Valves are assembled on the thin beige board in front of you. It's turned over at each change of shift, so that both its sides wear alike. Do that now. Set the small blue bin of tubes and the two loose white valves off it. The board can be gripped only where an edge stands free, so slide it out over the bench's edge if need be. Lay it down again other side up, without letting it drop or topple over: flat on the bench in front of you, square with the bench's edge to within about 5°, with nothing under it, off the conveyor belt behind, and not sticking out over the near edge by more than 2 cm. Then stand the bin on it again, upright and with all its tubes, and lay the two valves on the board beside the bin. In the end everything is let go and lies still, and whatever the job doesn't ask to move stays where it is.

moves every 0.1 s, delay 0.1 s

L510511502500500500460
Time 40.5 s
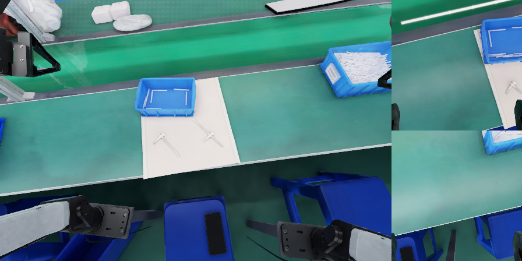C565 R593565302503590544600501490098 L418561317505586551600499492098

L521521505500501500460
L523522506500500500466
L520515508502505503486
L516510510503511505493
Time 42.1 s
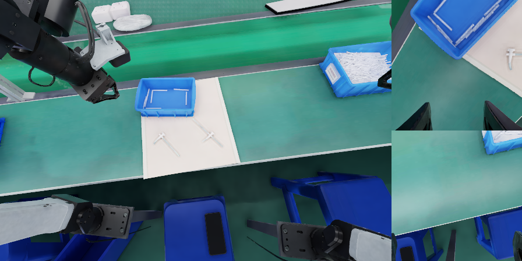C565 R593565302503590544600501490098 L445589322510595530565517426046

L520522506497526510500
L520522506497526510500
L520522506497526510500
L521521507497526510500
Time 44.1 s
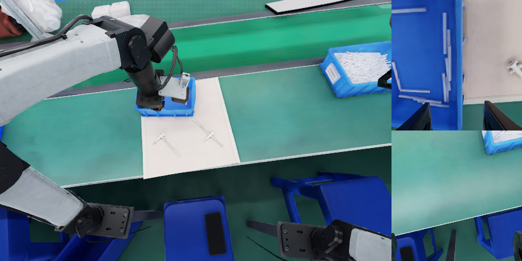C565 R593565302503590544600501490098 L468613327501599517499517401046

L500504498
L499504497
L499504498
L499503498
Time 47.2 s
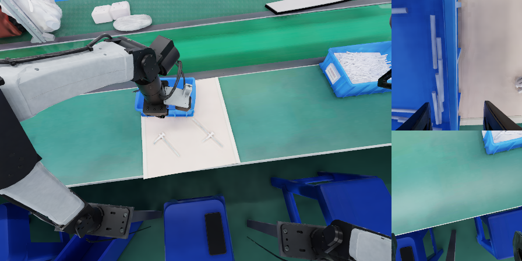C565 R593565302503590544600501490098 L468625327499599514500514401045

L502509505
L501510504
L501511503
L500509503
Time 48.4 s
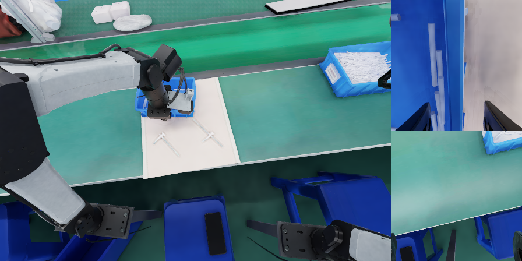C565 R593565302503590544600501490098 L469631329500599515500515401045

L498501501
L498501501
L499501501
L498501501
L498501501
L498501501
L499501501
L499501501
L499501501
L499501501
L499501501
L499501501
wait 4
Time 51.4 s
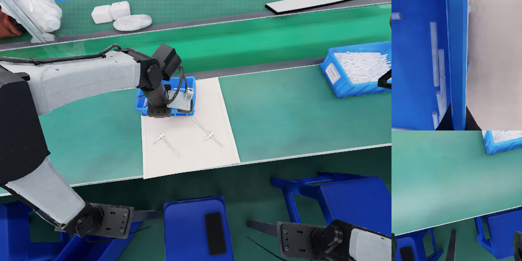C565 R593565302503590544600501490098 L469631330500599517499517401004

L500500497
L500500497
L500500497
L500500497
L500500497
L500500497
L500500497
L500500497
L500500498
L500500498
L500500498
L500500498
L500500498
L500500498
L500500498
L500500498
L500500498
L500500498
R487508502500500500460 L500488498
R475516504500500500460 L499476498
R473516504500500500460 L499473498
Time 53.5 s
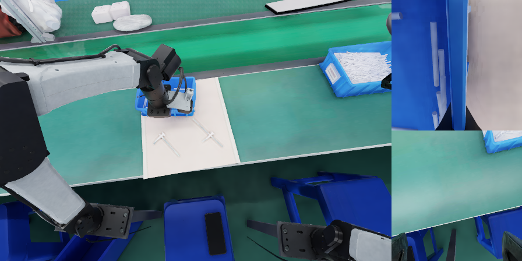C565 R590568303502591542600502492059 L468630329500599515499515401004

R472513505501499499473 L493468500500496500497
R473511507502499497482 L488465506504493500497
R468515507500496497500 L483462511506491500497
R478510506501498497500 L488465516509492499497
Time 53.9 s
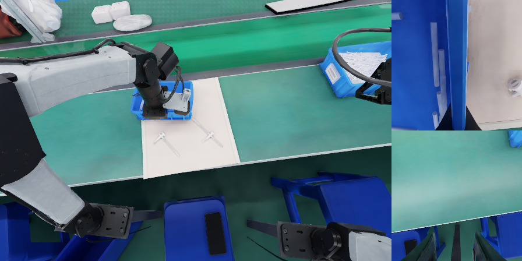C565 R578575304499592539600501499033 L465626324498600506502507400004

R480510507500497497500 L490470519510489499497
R477514508498495497500 L491475519511486499497
R468520508495491496500 L488478519511483499497
R477517507496494497500 L490478520511486499497
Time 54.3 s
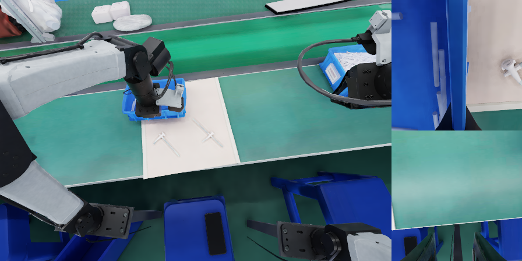C565 R569579305498593536600499508033 L461623324497600506512506401004

R477518507496493497500 L488480519511485500497
R475518506496492496500 L486483517510484501497
R467522507494489496500 L483485516510482501497
R475518506495492497500 L485485516510486502497
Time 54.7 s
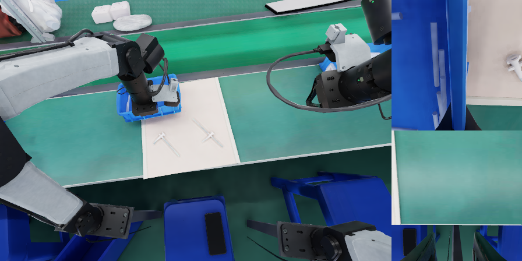C565 R560585306496595530598498519033 L458622324497600506525507404004

R477519506495493497500 L484485515510485502497
R474518506496492496500 L484485516511484502497
R465522506494489496500 L481485515511482502497
R474516506496492497500 L484485517511485502497
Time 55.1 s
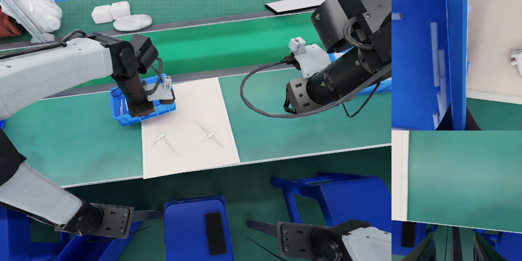C565 R550592307496597522595497530033 L454622323496600505538506408004

R475514508496492497500 L484485518511485503497
R472511509497491498500 L483485517510484503497
R463515510496488498500 L480486516510482503497
R472512507497491498500 L482486516510485504497
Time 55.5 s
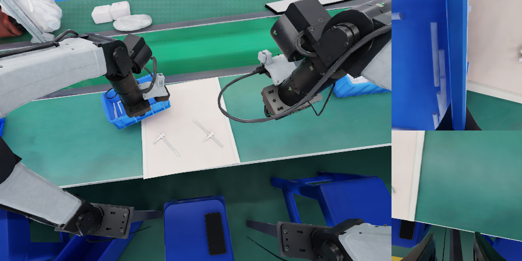C565 R542598309497599515592496539033 L450622324495600504550506414004

R472512506497490498500 L482486515510485504497
R469512507496489498500 L481486515510484504497
R461515508495486498500 L478486515510482504497
R471513504495488498500 L481485515510486504497
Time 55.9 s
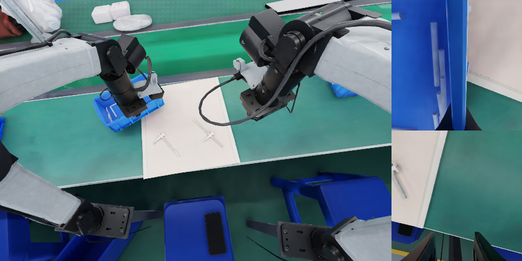C565 R532604312499599511588496548033 L446622323494600503562507422004

R473515501494488498500 L481486515510486504497
R471514501493488498500 L481486515510485505497
R462517504492485498500 L477486514510482505497
R471515500493488498500 L481486515510485505497
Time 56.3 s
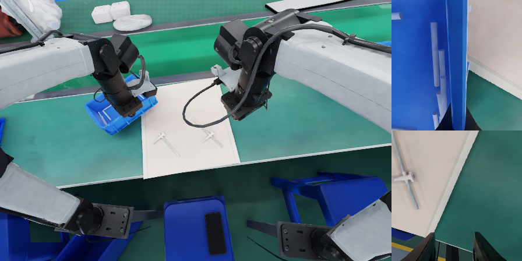C565 R522609314500600506582497558033 L442622323492600502572507431004

R473517497493490498500 L480486514510485505497
R472516497494492498500 L479487514509484505497
R464519501495492499500 L476487514509482505497
R472516498495493499500 L479487514509486505497
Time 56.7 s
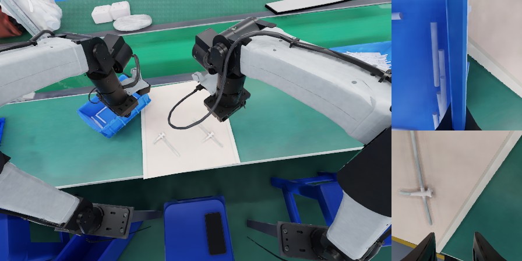C565 R513615316501600502577498564033 L438622323491600501581508441004

R474518497496496499500 L477487513509483506497
R473519499497498499500 L473487512509480506497
R478514500 L476487513509483506497
R486511497 L472487512508480507497
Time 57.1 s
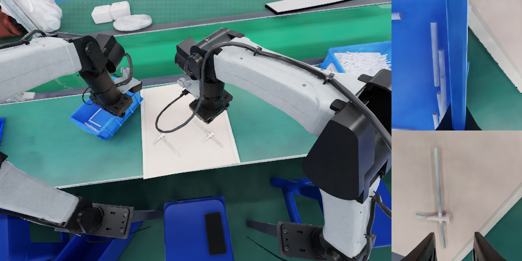C565 R504621317501600501574499568033 L433622323491600499589508455004

R496504495 L471487512508478507497
R499500498 L467487511508475507497
R499500498 L464487511508473507497
R499500498 L464487511508473508497
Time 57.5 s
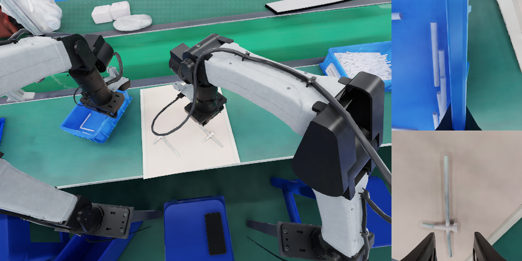C565 R503622316502600500573499568033 L427622322490599496597509475004

R499500498 L464487511507472508497
R499500498 L465488511507473508497
R499500497 L465490511507474508497
R500501497 L466499513507481508497
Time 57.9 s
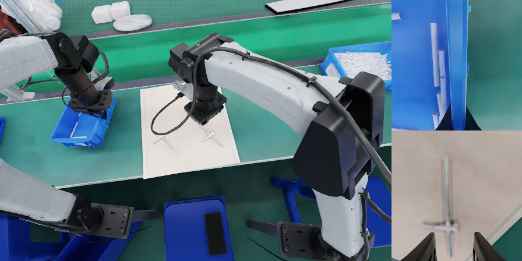C565 R503622316501600500574499568033 L420621321490599493600510498004

R501502497 L468507513507488508497
R500502497 L471511513506493508497
R500502498 L477515514506496508497
R500502498 L482513517506498508497
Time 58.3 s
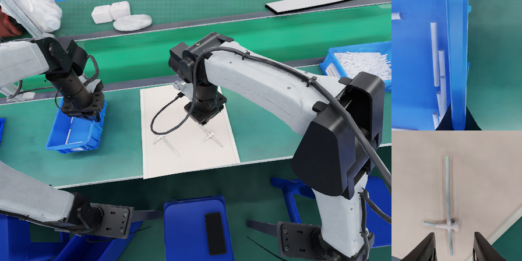C565 R503622316501600499574499567033 L414624320491599492599510512004

R500502499 L485512517506500508497
L485510517506500508497
L485507517506500508497
L485506516506500508497
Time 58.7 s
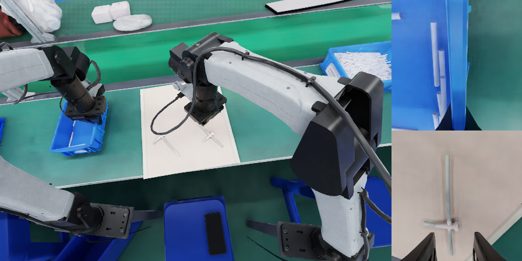C565 R503622316502600499574500567033 L413629320491599493599510512004

L486508515505500508497
L487510513505500507497
L489510512504500507497
L490508511503500506497
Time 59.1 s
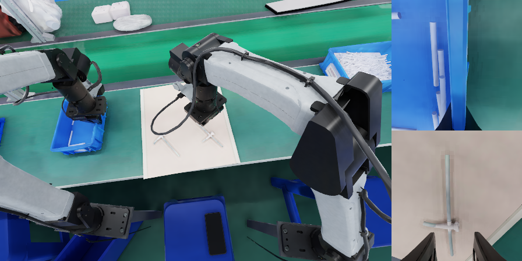C565 R503622316502600499574500567033 L412631322487599496598513513004

L491506510502500505497
L492505509502500504497
L492504509502500504497
L493504509502500504497
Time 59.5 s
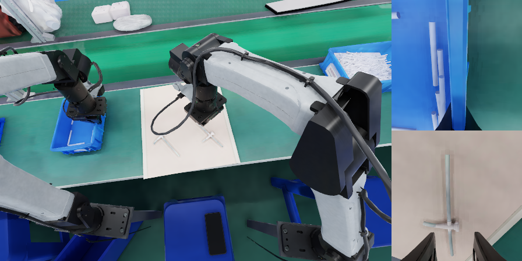C565 R503622316502600498574500567033 L411631322486599496598514513004

L493504509502500504497
L493504509502500504497
L493504509502500504497
L493504509502500504497
L494503508502500503497
L494503507501500503497
L495502507
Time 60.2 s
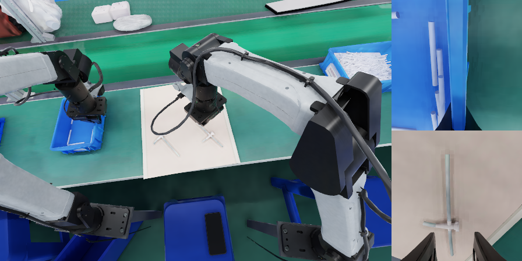C565 R503622316502600498574500567033 L411631322485599497598515513004

L495502507
L495502506
L496502506
L496502506
R498511497500501500500 L496501506501500502529
R497523495500503500500 L496501506501500502529
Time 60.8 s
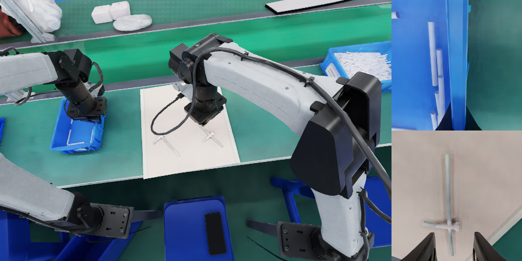C565 R503622315502600498574500567033 L411632322485599496598516513012

R497531493500503500500 L497485507502500502520
R498533495500503500500 L499468508502500503500
R497523500501503502500 L499465509503500503500
R497518503502502502500 L505457510505495503500
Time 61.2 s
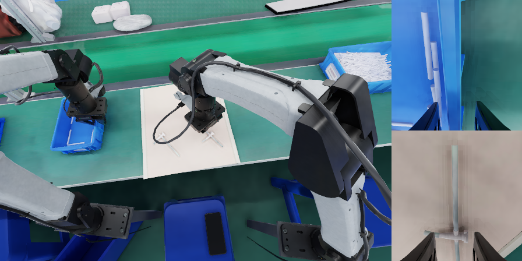C565 R503631312503600497575500566033 L411629322487599493598514512032

R498517503 L512454504505491502500
R500518501 L516451502505488502500
R501517500 L525459499506486501500
R501516500 L531470494506484500500
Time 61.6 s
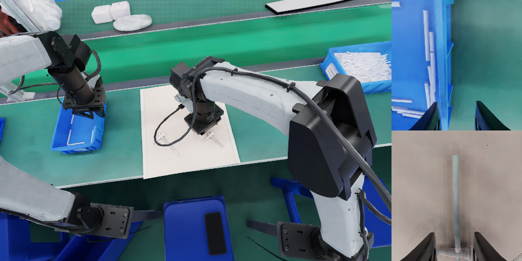C565 R502634313502600498575500566033 L417619322488599494597513520032

R501514500 L535479490505483500500
R501511500 L537484490505482500500
R502509499 L537487489505480500500
R502507499 L536490489505480500500
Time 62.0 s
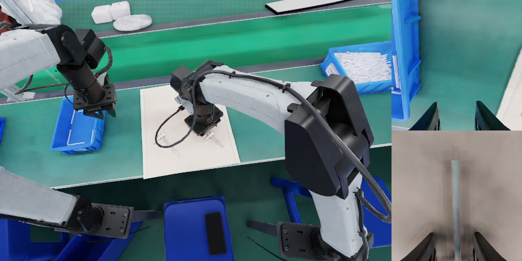C565 R502636313501600498575500566033 L431616318491599493594510532032

R502507498 L537490490506479500500
R502507498 L537490491507479500500
R502507498 L537490492507480499500
R502507498 L537491492507479499500
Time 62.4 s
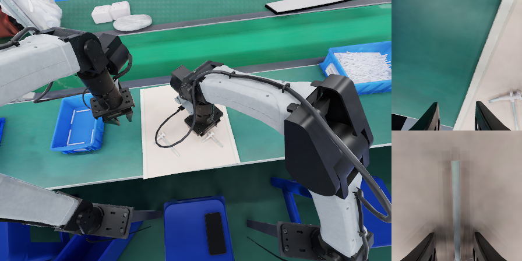C565 R502636313501600498576500566033 L445616313494600493589509545032

R502507498 L538491493507479499500
R502507498 L538491494507479499500
R503507498 L538494496508481498500
R503507498 L535496499508482498500
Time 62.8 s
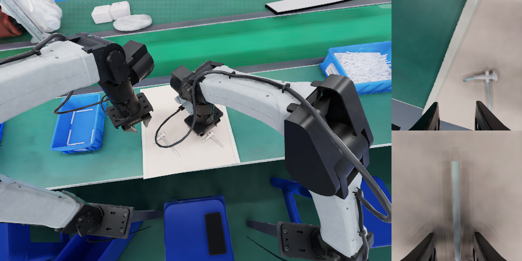C565 R502636313501600499576500565033 L457616307496600492581508558032

R503507498 L531497502508485498500
R502507498 L526498503507487499500
R502507498 L517498506506490499500
R502506498 L511503509506492500500
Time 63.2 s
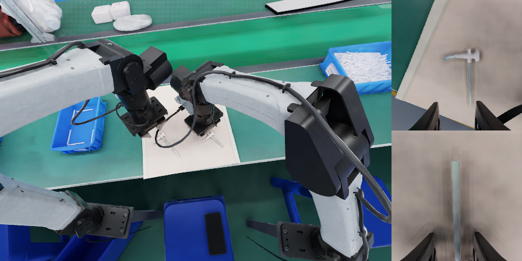C565 R502636313501600499576500565033 L466616304498600494575505566032

R503506498 L508507510506494500500
R503506498 L506509510505496501500
R502507498 L504506510505497501500
R503507498 L504502510505498501500
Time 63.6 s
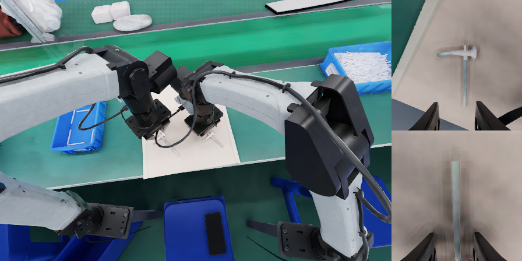C565 R502636313501600499576500565033 L467619304499600494572505569032

R503507498 L503499510505499501500
R503507498 L502499509505499501500
R502506498 L501499509505499501500
R502506498 L501499509505499501500
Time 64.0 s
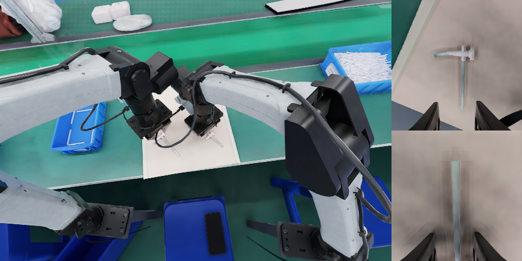C565 R502636313501600499576500565033 L468619304499600495572504569032

R503507498 L501498509505499501500
R502506498 L501498509505499501500
R502506498 L501498509505499501500
R502506498 L501498509505499501500
R503506498 L501498509505499502500
R503507498 L501497509505499502500
R503507498 L501497508504500502500
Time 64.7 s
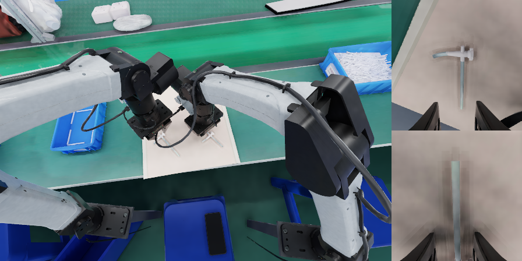C565 R502636313501600499576500565033 L468619304499600495572504569032

R503507498 L500497508504500502500
R503507498 L500497509504500502500
R502507498 L500497509504500502500
R502507498 L500497509504500502500
R502506498 L500497509504500501500
R502507498 L500497509505500501500
R503506498 L500497508504500501500
R503506498 L500497508504500501500
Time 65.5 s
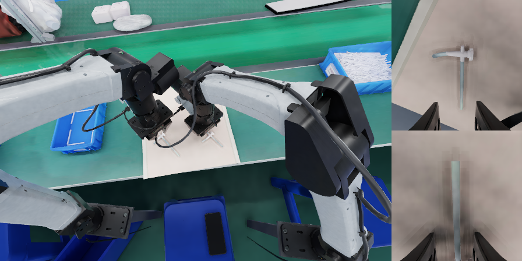C565 R502636313501600499576500565033 L468619304499600495572504569032

R502506498 L500497508504500501500
R502507498 L500497507504500501500
R502506498 L500497507504500501500
R502506498 L500497507504500501500
R503507498499501499468 L496497505504500501500
R503506498499501499468 L492497503504500501500
R503506498499500499487 L493497502503500501500
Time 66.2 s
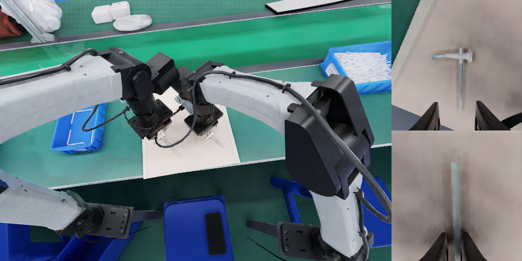C565 R502636314501600499576500565004 L468620305498600496572504569032

R503506497 L492496499
R503506497 L491494499503500500500
R503507497 L489494498503500500500
R503506497 L491494500503500500500
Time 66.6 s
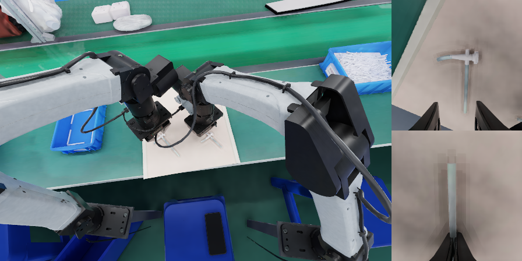C565 R502636314501600499576500565004 L466620303498600496572505570032

R503506497 L491494500503501500500
R503506497 L490495499503501500500
R503506497 L489495499503501500500
R503506497 L492494501503501499500
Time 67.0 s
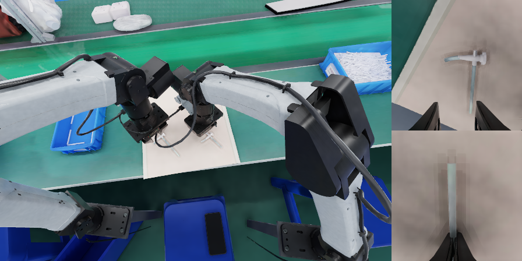C565 R502636314501600499576500565004 L464620302497600496571505570032

R503506497 L495495503503501499500
R503507497 L496495503503501500500
R503506497 L497496502503501500500
R503507497 L497496502503501500500
R503506497 L497495503503501500500
R503506497 L497495503503501500500
R503506497 L497495503503501500500
R503506497 L497495503503501500500
R503506497 L497495503503501500500
R503506498 L497496502503501500500
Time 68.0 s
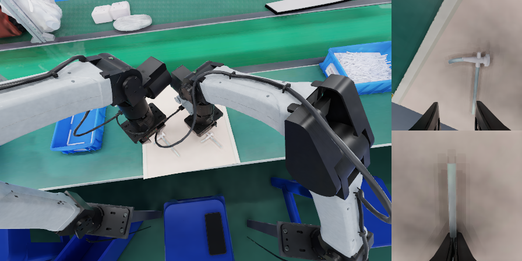C565 R502636314501600499576500565004 L463619302498600497571504570032

R503506497 L498497502
R503506497 L498499501
R503506497
R503506497
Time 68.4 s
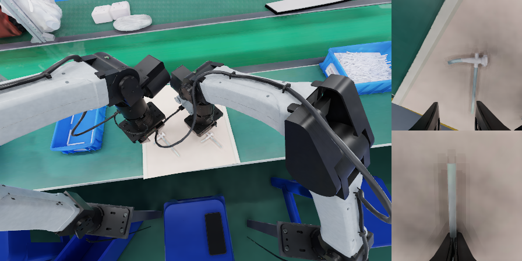C565 R502636314501600499576500565004 L463618303498600499572503570032

R503493498
R503480498
R512469500499504499498
R520460503500508500498
R524459504500509500498
R534461508502513501498 L507505504
